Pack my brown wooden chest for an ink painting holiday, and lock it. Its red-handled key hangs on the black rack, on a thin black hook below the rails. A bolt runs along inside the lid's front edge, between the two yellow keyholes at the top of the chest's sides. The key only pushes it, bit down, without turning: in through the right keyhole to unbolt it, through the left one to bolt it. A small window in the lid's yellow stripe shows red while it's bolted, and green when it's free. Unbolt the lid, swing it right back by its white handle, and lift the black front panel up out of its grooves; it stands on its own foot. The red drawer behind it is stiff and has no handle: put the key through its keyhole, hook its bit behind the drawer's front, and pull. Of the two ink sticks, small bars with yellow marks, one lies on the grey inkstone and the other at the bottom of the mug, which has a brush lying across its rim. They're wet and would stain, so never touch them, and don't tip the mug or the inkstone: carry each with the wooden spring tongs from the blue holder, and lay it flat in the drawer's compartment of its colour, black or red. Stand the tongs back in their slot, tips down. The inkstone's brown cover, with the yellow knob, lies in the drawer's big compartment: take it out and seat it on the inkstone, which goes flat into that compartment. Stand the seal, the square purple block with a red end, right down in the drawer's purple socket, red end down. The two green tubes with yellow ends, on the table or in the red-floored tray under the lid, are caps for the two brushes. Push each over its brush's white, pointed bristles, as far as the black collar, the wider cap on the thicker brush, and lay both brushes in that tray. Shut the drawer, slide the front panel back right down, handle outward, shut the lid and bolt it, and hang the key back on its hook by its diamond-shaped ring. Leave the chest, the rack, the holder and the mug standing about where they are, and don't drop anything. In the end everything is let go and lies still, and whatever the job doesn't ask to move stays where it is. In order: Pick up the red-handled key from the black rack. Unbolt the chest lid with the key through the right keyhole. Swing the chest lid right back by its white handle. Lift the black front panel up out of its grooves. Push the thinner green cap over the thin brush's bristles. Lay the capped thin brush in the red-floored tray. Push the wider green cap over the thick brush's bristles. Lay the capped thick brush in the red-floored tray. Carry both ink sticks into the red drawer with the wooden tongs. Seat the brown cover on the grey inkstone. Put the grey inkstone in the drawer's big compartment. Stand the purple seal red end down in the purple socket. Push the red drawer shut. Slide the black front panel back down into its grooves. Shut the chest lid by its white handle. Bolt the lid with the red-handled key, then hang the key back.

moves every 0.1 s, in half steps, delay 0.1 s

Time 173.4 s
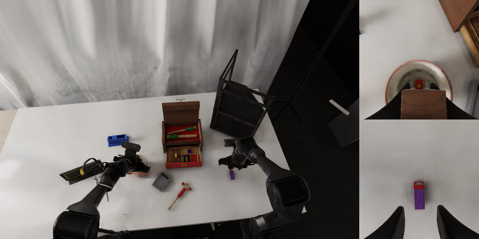C555 R558749350500600499600500504035 L448739359517585550594501467022

L498432502
L498434502
L498436500
L496438500
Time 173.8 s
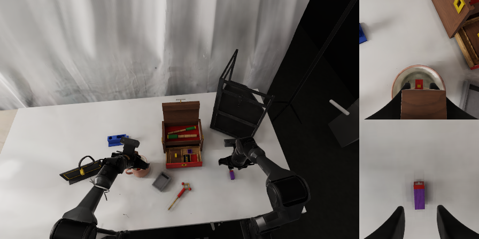C555 R558749350500600499600500504035 L448730359517585550594501466022

L496438500
L496440500
L496440500
L496440500
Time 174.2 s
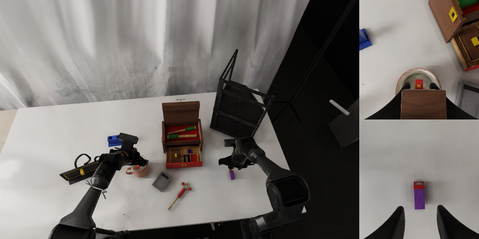C555 R558749350500600499600500504035 L448722359517585550594501466022

L517446511498496498500
L539452521494494498500
L560464530490492499500
L572480533488490501500
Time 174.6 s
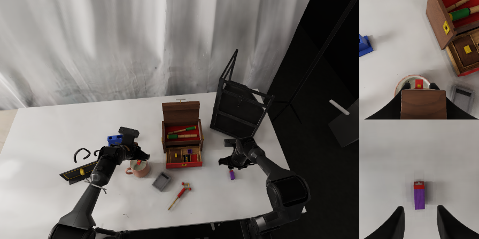C555 R558749350500600499600500504035 L453715363517586549595499468022

L562488530490490503500
L564490528494488504500
L570488527496486504500
L565488524498486502500
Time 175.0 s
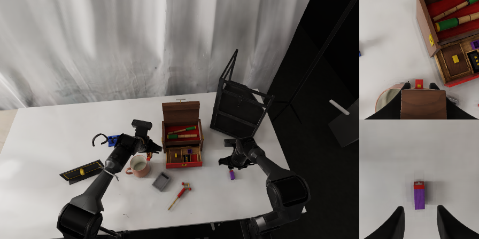C555 R558749350500600499600500504035 L463715367513588545596500472022

L567488520498484502500
L571488519500484502500
L565488516502484502500
L569488512504484500500
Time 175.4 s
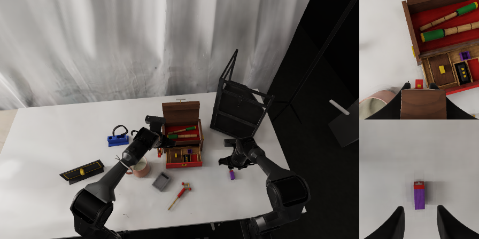C555 R558749350500600499600500504035 L477714371508589545598502479022

L573490511506482500500
L566490508506484500500
L568492504508482499500
L572494501510480499500
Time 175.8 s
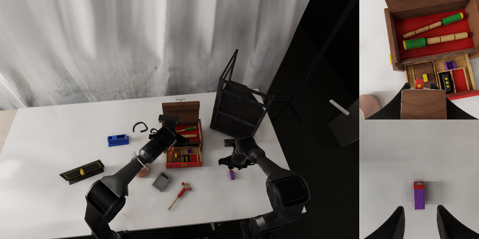C555 R558749350500600499600500504035 L489715372504588547599503486022

L566496500510482499500
L569504494510482497500
L563508494512482497500
L559508494512482497500
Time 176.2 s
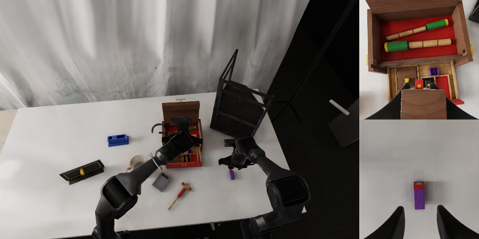C555 R558749350500600499600500504035 L502717372500586552600503495022

L536502496508488497500
L526504496508490497500
L520504495506492496500
L520506497508492497500
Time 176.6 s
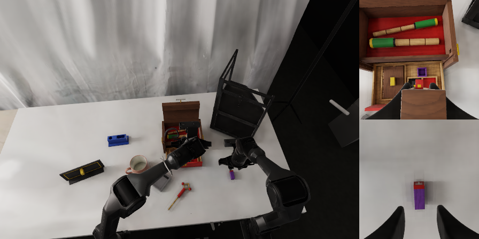C555 R558749350500600499600500504035 L507720370498584555600502500022

L522506497506494496500
L520502499506496496500
L518500499506496496500
L518498501506498494500
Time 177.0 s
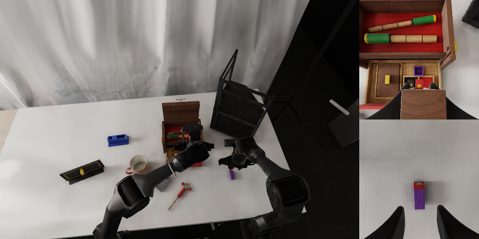C555 R558749350500600499600500504035 L510723369496583555600503503022

L518496501508498495500
L518496501508498495500
L512496501506498496500
L508496501
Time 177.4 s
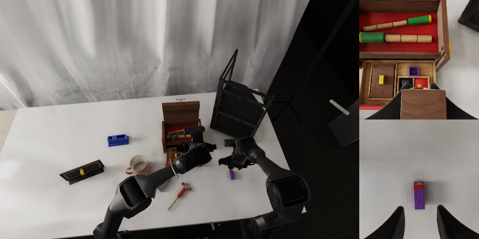C555 R558749350500600499600500504035 L513724369498582557600501503022

L504494502
L502492502
L502492502
L502490502
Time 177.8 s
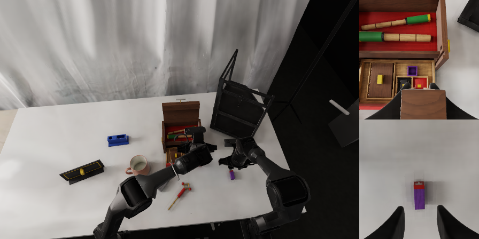C555 R558749350500600499600500504035 L513725369497582558600501504022

L502492502
L500492502
L500494502
L500494500
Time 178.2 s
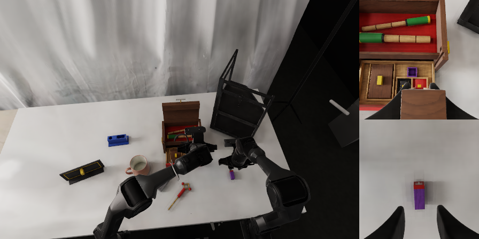C555 R558749350500600499600500504035 L513724369498581558600500504022

L500496500
L500496500
L500496500
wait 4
L500510502
L498522504498498500500
L498534506
L496544504496498502500
L498550504494500504500
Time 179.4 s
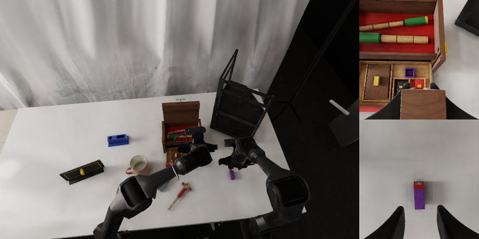C555 R558749350500600499600500504035 L514725369499581559600498504022

L496556506494500504500
L494546506494498504500
L494546504494498504500
L494544504496498504500
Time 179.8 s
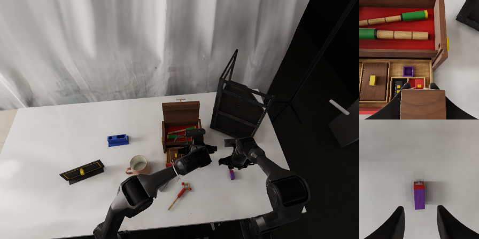C555 R558749350500600499600500504035 L514730370500582558600498503022

L496544502496498504500
L494538502496498504500
L494536504496498506500
L492536503496498506500
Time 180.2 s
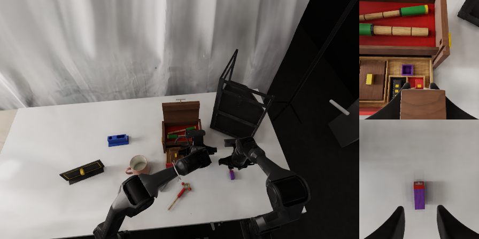C555 R558749350500600499600500504035 L514733370500582557600498503022

L492538503496498504500
L492538503496498504500
L492534503496498504500
L492528503496498504500
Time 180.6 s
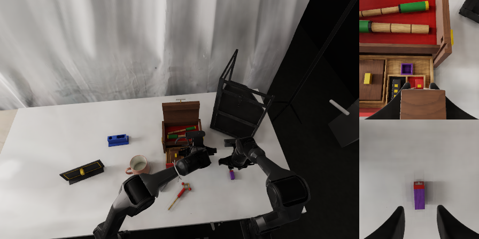C555 R558749350500600499600500504035 L514735370500583556600498504022

L492524503496500506500
L492522501496500506500
L492522501496500506500
L492522501
L494518502
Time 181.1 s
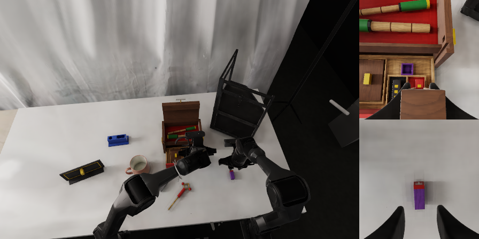C555 R558749350500600499600500504035 L514737370499583556600499504022

L496512500
L498506498
L498502498
hold
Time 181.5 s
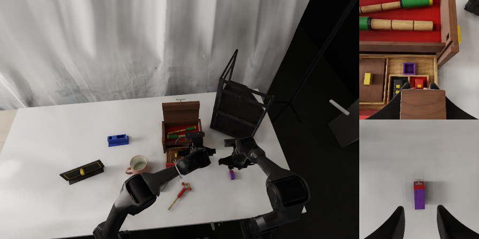C555 R558749350500600499600500504035 L514738370498583555600500504022

hold
hold
L498500500500498500514
hold
L498500498500498500496
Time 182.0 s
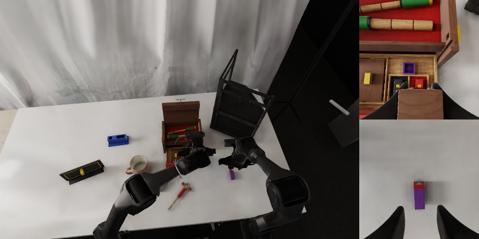C555 R558749350500600499600500504035 L514738370498583555600500504034

L500500500500500500490
L500500500500500500495
hold
hold
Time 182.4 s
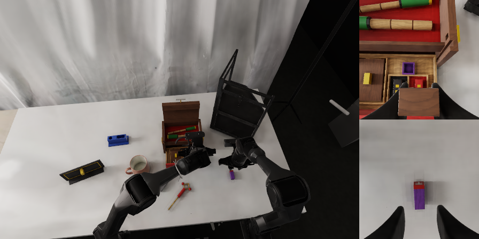C555 R558749350500600499600500504035 L514738370498584555600500504026

hold
L498490498
L498478498
L498464498
L498450498
L494430500
L492416501
L467428510
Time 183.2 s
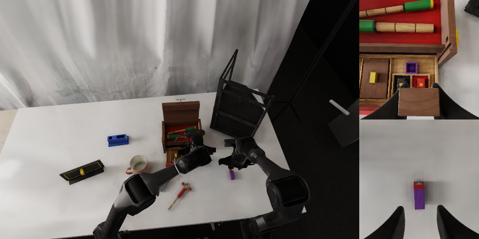C555 R558749350500600499600500504035 L513732370497584554600501504026

L443448518500502498500
L426468523496502500500
L420484521
L423490515496506498500
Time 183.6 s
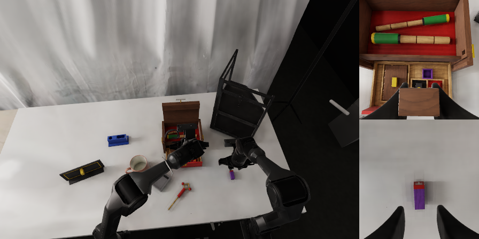C555 R558749350500600499600500504035 L501727373495585552600503505026

L423492513496506498500
L451490511498506496500
L449490507500504496500
L442492502500504496500
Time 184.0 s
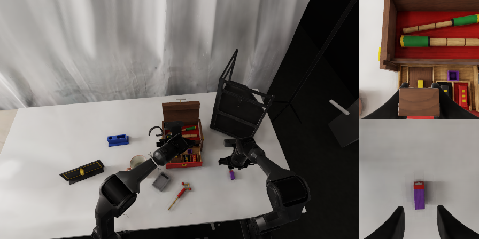C555 R558749350500600499600500504035 L489727374495587549600504504026

L428494499500504496500
L448492503502502494500
L448494501502502494500
L442494498502502494500
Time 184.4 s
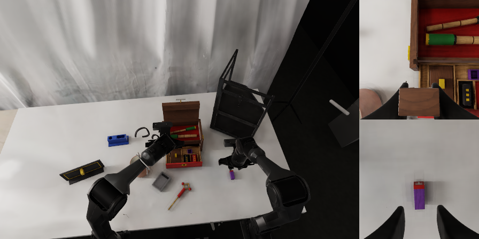C555 R558749350500600499600500504035 L477728374495588547600504504026

L428496495500504494500
L448494501502502494500
L449492511504502494500
L443492518504500494500
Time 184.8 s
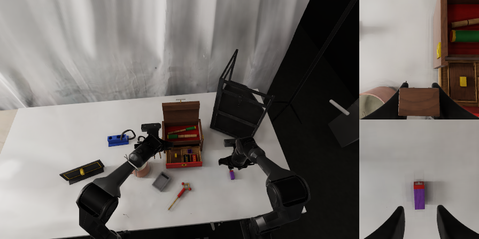C555 R558749350500600499600500504035 L466729373495589545600503504026

L428494523504500494500
L449492519504502496500
L456488533506502496500
L455484547508500497500
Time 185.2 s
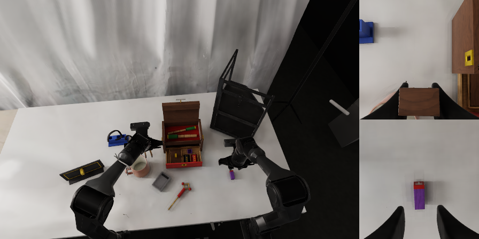C555 R558749350500600499600500504035 L455730376495589545600503505026

L446484561510500495500
L463486550508500495500
L463486552508500497500
L456484557510500497500
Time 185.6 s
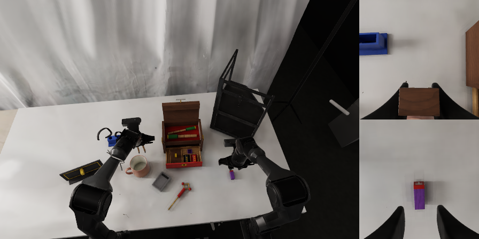C555 R558749350500600499600500504035 L446729382496589546600501507026

L445482569510500499500
L460484554510500499500
L457484551510500499500
L449484551512500499500
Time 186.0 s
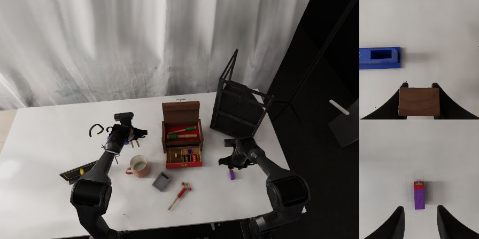C555 R558749350500600499600500504035 L438729389495588548600501508026

L436482560512500499500
L453482547512500499500
L457482543512500499500
L459482539512500501500
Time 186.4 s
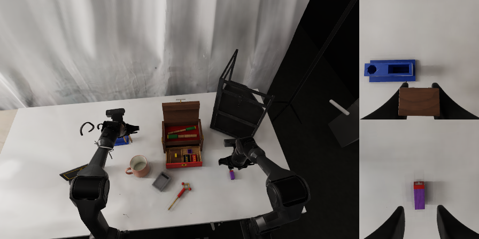C555 R558749350500600499600500504035 L428728395495587550600501509026

L457484539512500501500
L462484536510500501500
L468484532510500501500
L476484529510500501500
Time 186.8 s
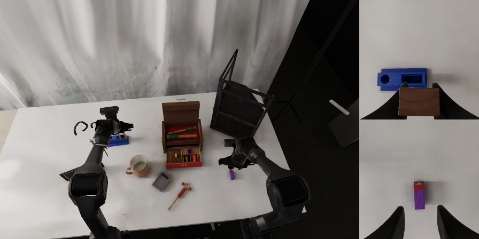C555 R558749350500600499600500504035 L421728399494585551599501510026

L482484525510500499500
L490490523508500499500
L493496522508500499500
L495500520508500501500
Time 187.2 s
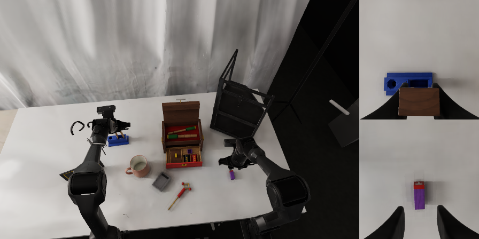C555 R558749350500600499600500504035 L418729400494585552599501510026

L495502518508500501500
L497504516508500501500
L497504512
L497502510
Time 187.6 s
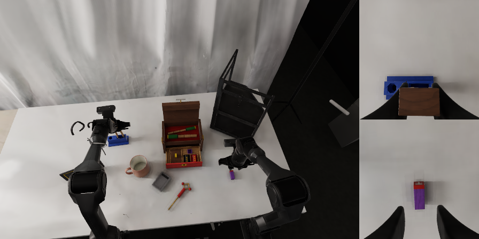C555 R558749350500600499600500504035 L418730401493584554599501511026

L497498510
L497496510
L499496508
L499494508
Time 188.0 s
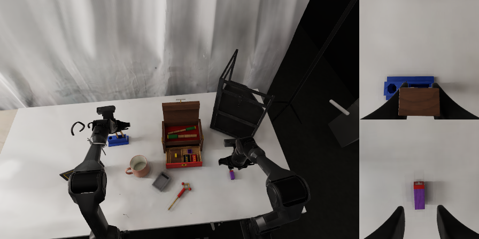C555 R558749350500600499600500504035 L418730402493584554599501511026

L499496508
L500498504
hold
hold
